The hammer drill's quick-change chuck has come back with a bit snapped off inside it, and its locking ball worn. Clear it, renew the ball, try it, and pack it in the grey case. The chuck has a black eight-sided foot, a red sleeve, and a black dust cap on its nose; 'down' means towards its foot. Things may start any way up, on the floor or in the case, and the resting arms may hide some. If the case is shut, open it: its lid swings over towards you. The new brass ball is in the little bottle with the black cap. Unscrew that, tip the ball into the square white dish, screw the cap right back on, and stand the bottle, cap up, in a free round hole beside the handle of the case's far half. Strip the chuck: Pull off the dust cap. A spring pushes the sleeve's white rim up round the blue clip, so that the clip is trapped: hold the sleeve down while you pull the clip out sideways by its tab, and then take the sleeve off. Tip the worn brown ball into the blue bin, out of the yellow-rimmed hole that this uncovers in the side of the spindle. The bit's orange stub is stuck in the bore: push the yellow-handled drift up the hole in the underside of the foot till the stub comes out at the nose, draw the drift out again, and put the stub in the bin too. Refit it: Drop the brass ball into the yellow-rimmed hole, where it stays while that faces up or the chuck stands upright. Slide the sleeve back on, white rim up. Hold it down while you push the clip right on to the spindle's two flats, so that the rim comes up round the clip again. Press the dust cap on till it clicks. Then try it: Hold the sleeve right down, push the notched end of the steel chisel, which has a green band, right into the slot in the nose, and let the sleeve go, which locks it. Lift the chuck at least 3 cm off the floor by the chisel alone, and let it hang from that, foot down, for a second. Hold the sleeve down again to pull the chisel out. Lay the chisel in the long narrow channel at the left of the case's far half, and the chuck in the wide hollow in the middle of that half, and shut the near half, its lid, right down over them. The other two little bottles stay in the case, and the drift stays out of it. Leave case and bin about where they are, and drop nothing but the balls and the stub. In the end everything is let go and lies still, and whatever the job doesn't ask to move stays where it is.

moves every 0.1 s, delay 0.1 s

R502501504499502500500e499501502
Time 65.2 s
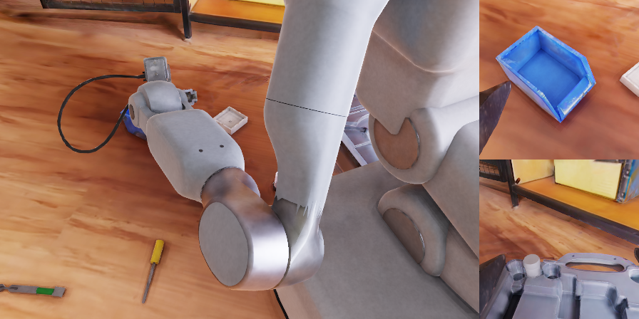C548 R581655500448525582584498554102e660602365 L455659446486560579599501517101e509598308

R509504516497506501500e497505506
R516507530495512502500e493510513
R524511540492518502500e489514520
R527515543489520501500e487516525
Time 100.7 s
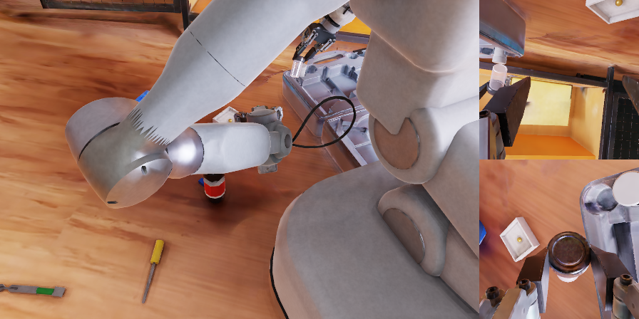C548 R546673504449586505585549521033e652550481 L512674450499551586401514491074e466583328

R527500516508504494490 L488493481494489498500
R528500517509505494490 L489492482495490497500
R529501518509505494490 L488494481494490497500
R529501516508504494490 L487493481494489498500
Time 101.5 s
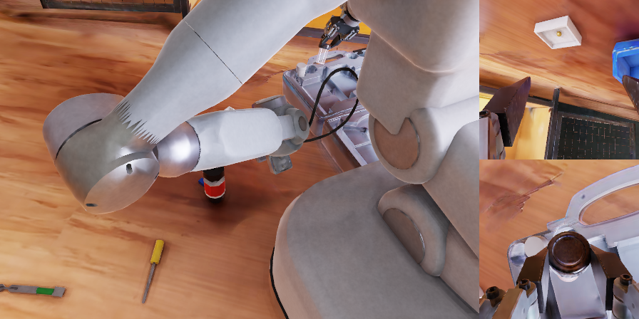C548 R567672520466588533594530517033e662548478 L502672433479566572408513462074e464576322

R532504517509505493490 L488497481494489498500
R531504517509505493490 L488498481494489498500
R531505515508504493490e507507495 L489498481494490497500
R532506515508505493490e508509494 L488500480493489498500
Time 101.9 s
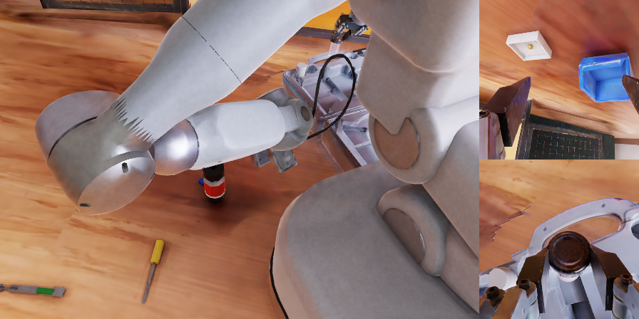C548 R578672529477585547597520513033e663548477 L497673423471574561415510448074e464574320

R532507515508506494490 L489501481494489498500
R530507515509505494490 L492503482494490497500
R531508513508505493490 L492504483494490498500
R521508506504503495490 L494501492497493499500e504503496
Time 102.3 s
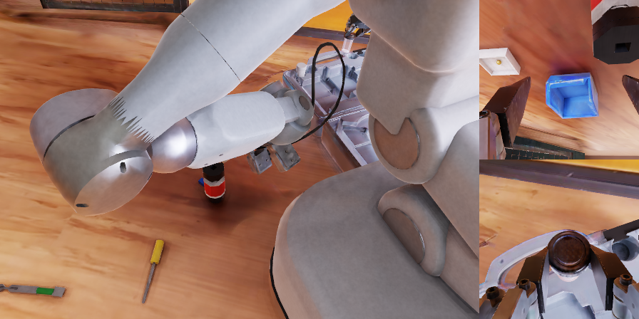C548 R591673537488579560599510507033e665551476 L492675413465580548424506435074e463573319

R514507504504502497490 L497502494498495499500
R515506506505502497490 L497504491497494499500
R516508503503502496490 L497504492497494499500
R513507503502502496490e501508497 L498503495498496499500
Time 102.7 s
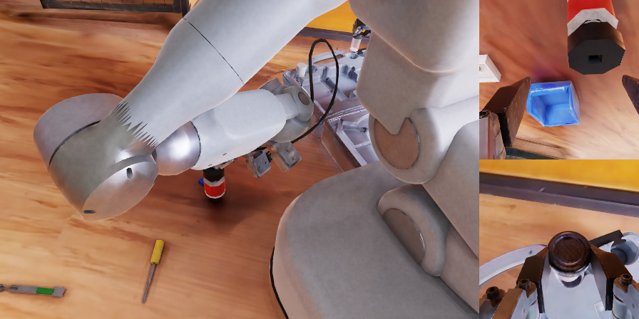C548 R598674540494575566600505503033e665553475 L490676409462583541429502429074e465574318

R509505502502501497490e501508497 L498503496499496499500
R508505501502501498490 L498503496499496499500
R508504502 L498502497499497499500
R507505501501501498490 L497502498499497499500
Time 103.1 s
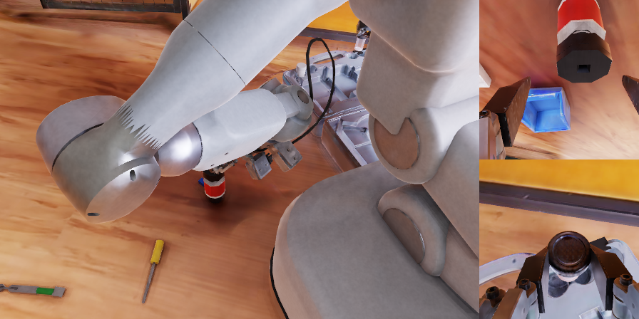C548 R602675542498573569600502501033e665555475 L490677406461584537432501426074e465574318

R507505501502501498490 L497502497499497499500
R506505500 L497502498499497500500
R505505498 L498501499
R502503498
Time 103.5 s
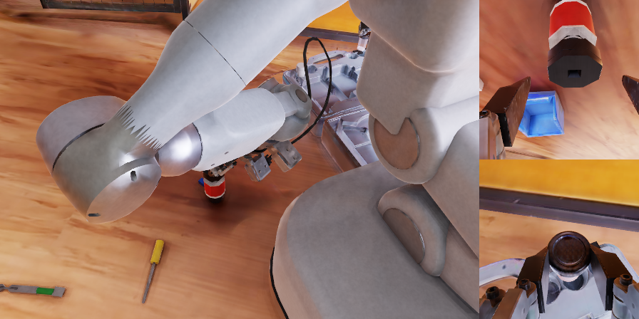C548 R604675543500571570600500499033e664556475 L489678404461585534434500425074e465575318

R501503498 L499499503
R501503498 L499499503
R501503498 L499500503
R501503498 L500500502
R501503497 L500500502
R500502498 L500499503
R500502498 L500499503
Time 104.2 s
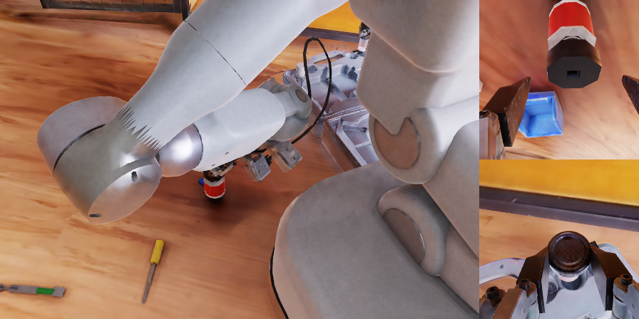C548 R604676543501571570600500499033e664556475 L489678404460585534435499424074e465575318

L500500503
L500500503
L500499503
L500499503
L500499503
L500499503
L500499503
L500500502
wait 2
